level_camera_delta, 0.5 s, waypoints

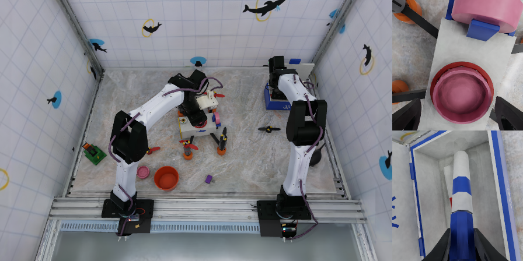R 391 848 679, 47 80 36, -17 48 -86, 19. L -9 817 524, 22 97 11, 40 1 -92, 67. Camera 950, -2 87 49, 100 2 0

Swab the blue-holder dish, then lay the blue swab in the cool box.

R498511505501498501515 L503511497498500500501
